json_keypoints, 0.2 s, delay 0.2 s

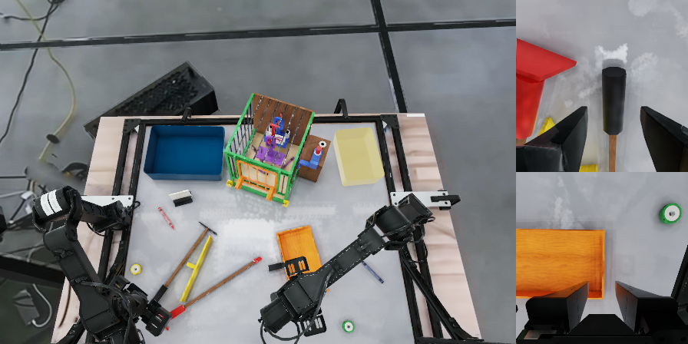R -233 -125 65, 4 -17 -98, -97 -22 0, 34. L -242 314 53, 15 -11 -98, 56 83 -1, 37. Camera -277 -1 1026, 40 1 -92, -1 -100 -1
{"right": {"points": [-237.3, -104.6, 183.2, -206.7, -118.9, 65.0, -258.8, -131.0, 65.1]}, "left": {"points": [-260.6, 327.4, 171.1, -226.3, 337.5, 53.0, -258.1, 290.1, 53.5]}}

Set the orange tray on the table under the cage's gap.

{"right": {"points": [-237.1, -104.8, 183.2, -206.6, -118.9, 64.9, -258.8, -131.0, 65.0]}, "left": {"points": [-260.5, 325.0, 171.0, -225.6, 335.8, 53.0, -258.2, 287.3, 53.4]}}
